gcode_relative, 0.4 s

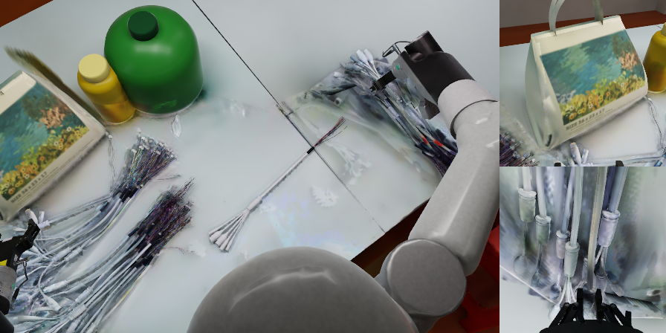R 405 -671 49, 28 -6 -96, 0 100 -6, 14. L 567 317 169, 78 -24 -58, -29 -96 0, 69. Camera 108 2 1091, 28 -20 -94, -59 -81 0

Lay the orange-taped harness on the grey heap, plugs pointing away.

T1 G91 G1 X0.4 Y-0.1 Z-6.3 A0.7 B-1.3 C0.1 S0.0
